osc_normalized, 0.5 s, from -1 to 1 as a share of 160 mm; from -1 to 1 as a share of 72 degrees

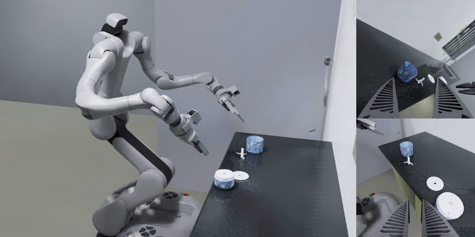R 379 -272 131, 38 51 -77, 80 -60 0, 30. L 460 218 143, 59 -74 -31, -42 -61 67, 100. Base. Camera 749 -1828 874, -28 90 -34, 95 30 0

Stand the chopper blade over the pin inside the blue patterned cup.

[0.000, 0.000, 0.000, 0.000, 0.000, 0.000, 0.49, 0.000, 0.000, 0.000, 0.000, 0.000, 0.000, -0.70, 0.155, 0.035, 0.000]
